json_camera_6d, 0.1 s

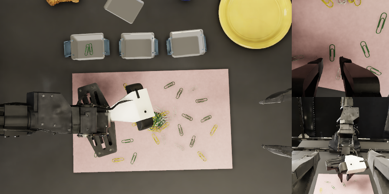R 187 40 534, -100 1 -7, -2 -100 5, 62. L -102 54 826, 2 7 100, 30 95 -7, 20. Camera 862, -2 -7 -100
{"right": {"position": [0.187, 0.040, 0.534], "rotation": [0.067, -0.051, -0.996, -0.018, -0.999, 0.050], "gripper": 0.062}, "left": {"position": [-0.102, 0.054, 0.826], "rotation": [0.955, -0.296, 0.000, 0.295, 0.953, -0.070], "gripper": 0.020}}

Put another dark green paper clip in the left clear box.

{"right": {"position": [0.187, 0.040, 0.534], "rotation": [0.069, -0.051, -0.996, -0.018, -0.999, 0.050], "gripper": 0.062}, "left": {"position": [-0.108, 0.059, 0.843], "rotation": [0.959, -0.282, 0.026, 0.283, 0.957, -0.070], "gripper": 0.022}}
